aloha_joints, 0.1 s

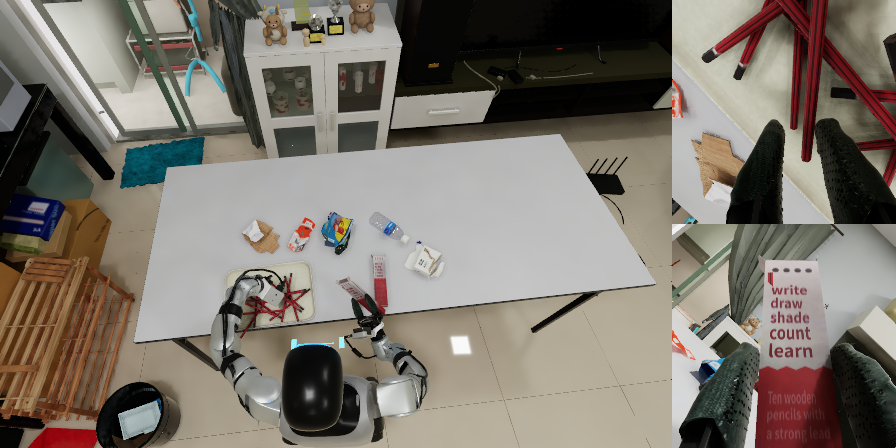R joints -16 -23 42 45 -41 -45 -68, 306 -101 116, 77 39 50, -6 -74 67, 42. L joints -68 57 -69 41 22 -29 -46, 392 208 51, 43 -17 -89, -68 59 -44, 18. Camera -101 -13 1185, 54 -2 -84, -3 -100 0
[-1.182, 0.993, -1.197, 0.723, 0.391, -0.501, -0.807, 0.24, -0.281, -0.402, 0.741, 0.780, -0.716, -0.781, -1.188, 0.56]

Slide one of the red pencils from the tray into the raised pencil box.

[-1.182, 0.956, -1.213, 0.788, 0.416, -0.525, -0.779, 0.23, -0.281, -0.402, 0.741, 0.780, -0.716, -0.781, -1.188, 0.00]
